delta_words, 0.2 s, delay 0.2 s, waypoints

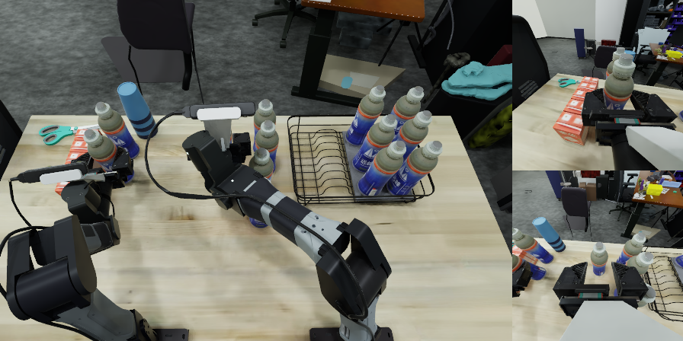R -87 626 467, -10 44 89, 99 0 11, 68. L -407 694 462, -18 8 98, 98 -2 18, 64. Camera 848, 1 86 50, 100 -1 0

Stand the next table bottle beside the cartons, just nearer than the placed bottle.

R down 3 away 2 tipnear 1 close 1 L up 1 tipaway 0 close 40
